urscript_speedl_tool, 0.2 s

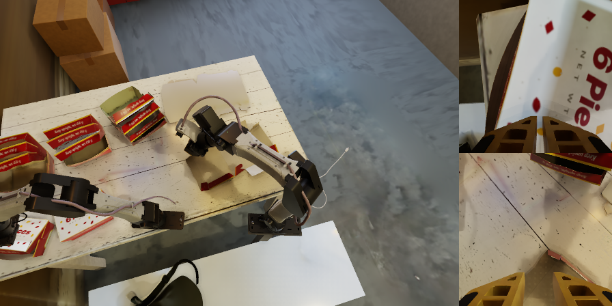R -132 768 427, -65 73 22, 34 1 94, 20. L -745 886 119, -40 89 -21, -20 14 97, 3. Camera 989, 1 89 46, 100 -2 0

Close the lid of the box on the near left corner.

speedl(in_tool([0.000, 0.000, 0.000, 0.00, 0.00, 0.00]), a=5) # right
rq_move(200) # right
speedl(in_tool([-0.006, 0.001, 0.022, -0.01, 0.02, -0.01]), a=5) # left
rq_move(250) # left
